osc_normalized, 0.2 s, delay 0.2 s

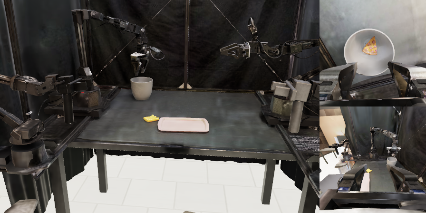R 12 -172 317, 4 100 -1, 100 -4 -3, 63. L 240 250 153, -1 2 -100, -95 31 2, 62. Camera -1334 -58 532, 93 12 -34, 12 -99 0

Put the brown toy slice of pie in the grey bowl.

[0.000, 0.000, 0.000, 0.000, 0.000, 0.000, -1.00, 0.003, 0.000, 0.000, 0.000, 0.000, 0.000, -1.00]
